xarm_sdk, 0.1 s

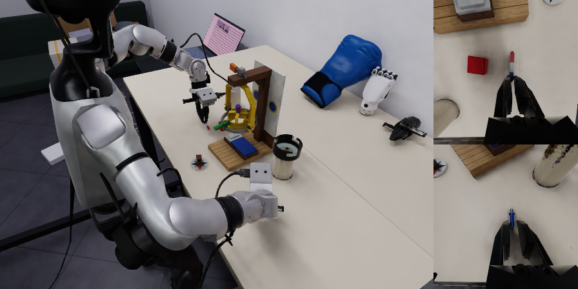R 294 -200 11, 38 58 -72, 84 -54 2, 14. L 316 147 39, -4 -34 -94, -100 9 2, 6. Camera -11 -546 585, 36 67 -65, 88 -48 -1
right.set_servo_cartesian([294.3, -199.8, 11.4, 178.8, -44.1, 58.5])
right.set_gripper_position(151)
left.set_servo_cartesian([315.9, 147.4, 39.3, 179.0, -19.8, -94.7])
left.set_gripper_position(65)

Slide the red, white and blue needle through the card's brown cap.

right.set_servo_cartesian([292.5, -199.2, 11.2, 179.3, -54.9, 58.5])
right.set_gripper_position(146)
left.set_servo_cartesian([315.8, 147.3, 39.1, 179.0, -19.8, -94.6])
left.set_gripper_position(0)
